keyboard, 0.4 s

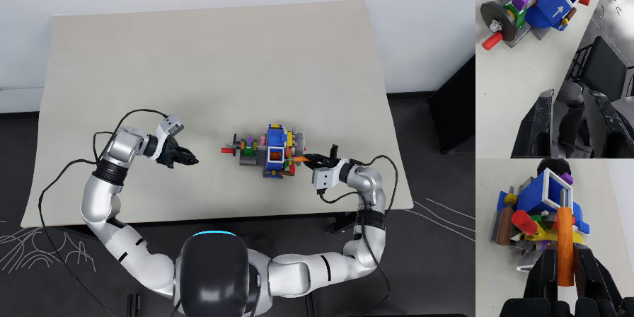R 181 889 317, -73 48 48, 1 -70 72, 11. L -119 831 298, 78 63 -5, 42 -57 -71, 23. Camera 1051, -1 94 34, 100 1 0

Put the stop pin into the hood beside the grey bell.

R> d23 f42 w2 k2 e6 l4 x11
